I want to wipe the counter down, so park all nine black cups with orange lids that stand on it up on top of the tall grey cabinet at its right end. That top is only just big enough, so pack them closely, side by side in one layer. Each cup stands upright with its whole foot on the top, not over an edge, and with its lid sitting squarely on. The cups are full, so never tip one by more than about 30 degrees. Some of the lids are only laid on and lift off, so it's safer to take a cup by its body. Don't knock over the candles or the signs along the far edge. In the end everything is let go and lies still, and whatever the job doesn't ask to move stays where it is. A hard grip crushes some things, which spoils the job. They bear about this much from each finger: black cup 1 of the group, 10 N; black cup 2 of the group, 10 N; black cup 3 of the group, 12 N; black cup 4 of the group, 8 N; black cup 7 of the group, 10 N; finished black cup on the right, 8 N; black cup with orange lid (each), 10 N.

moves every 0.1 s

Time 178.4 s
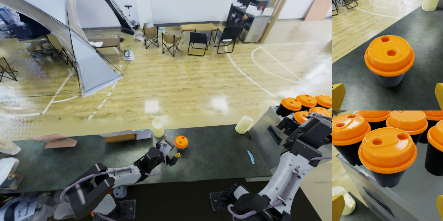C550 R648628331569540560566500425093 L506687334567536565570499429093

R491474495504500496500 L490502491
R493477496503500496500 L492502492
R494479497503500496500 L492504493
R494479497503501496500 L492505493
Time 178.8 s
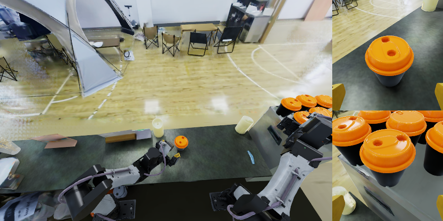C550 R647627331569540560566500425093 L506686333567535565570499429093

R494479498503500496500 L492505493
R494479497503500496500 L492505493
R495482497503501497500 L495503496
R497490498 L497501498
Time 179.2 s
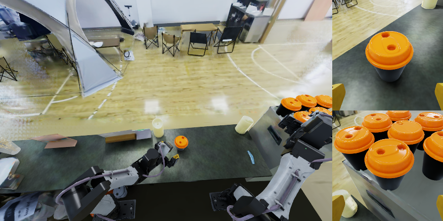C550 R645622330570536562566501425093 L504687332567537565570499429093

R500497499 L499501499
hold
hold
hold
